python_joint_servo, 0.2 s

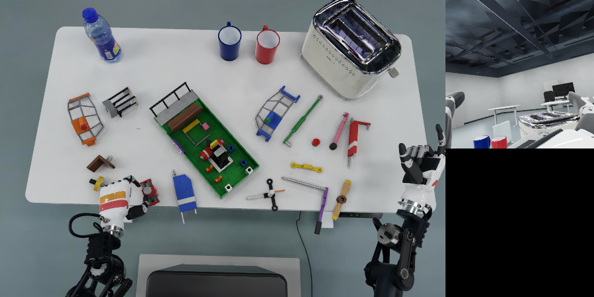R joints 1 -13 102 78 -39 -4 12, 463 -467 256, 78 35 52, 48 -86 -15, 105, tips -6 68 201, -8 195 210, -16 119 145, -37 123 145, -55 128 144. L joints 19 8 -72 -122 137 -14 40, 331 221 76, 29 -41 -86, 90 42 11, 33, tips -16 118 185, -11 178 186, 1 134 131, 21 141 129, 39 150 128. Camera 182 -12 1023, 29 1 -96, 4 -100 0
right.servo_j([0.015, -0.234, 1.777, 1.368, -0.676, -0.068, 0.208])
right.gripper.move(0.105)
right.move_thumb(-0.006, 0.068, 0.201)
right.move_index(-0.008, 0.195, 0.210)
right.move_middle(-0.016, 0.119, 0.145)
right.move_ring(-0.037, 0.123, 0.145)
right.move_little(-0.055, 0.128, 0.144)
left.servo_j([0.338, 0.142, -1.254, -2.138, 2.392, -0.247, 0.693])
left.gripper.move(0.033)
left.move_thumb(-0.016, 0.118, 0.185)
left.move_index(-0.011, 0.178, 0.186)
left.move_middle(0.001, 0.134, 0.131)
left.move_ring(0.021, 0.141, 0.129)
left.move_little(0.039, 0.150, 0.128)

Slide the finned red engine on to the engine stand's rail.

right.gripper.move(0.104)
left.servo_j([0.340, 0.138, -1.253, -2.136, 2.394, -0.244, 0.690])
left.gripper.move(0.039)
